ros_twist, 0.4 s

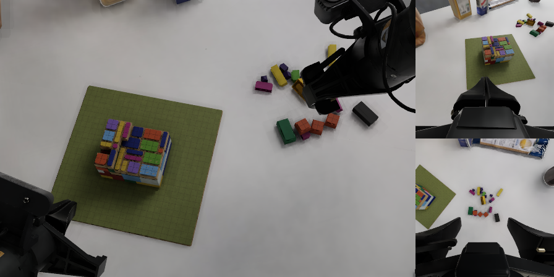R 275 -234 124, 29 8 -95, 19 -98 -3, 100. L 234 123 57, 56 -43 -71, -61 -79 0, 0. Camera 8 -3 688, 39 -9 -92, -27 -96 -2

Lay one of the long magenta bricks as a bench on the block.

right_twist: {linear: {x: 0.018, y: 0.011, z: -0.049}, angular: {x: -0.11, y: 0.34, z: 0.06}}
right_gripper: {position: 0.100}
left_twist: {linear: {x: 0.001, y: -0.001, z: 0.000}, angular: {x: 0.00, y: 0.00, z: 0.00}}
left_gripper: {position: 0.000}
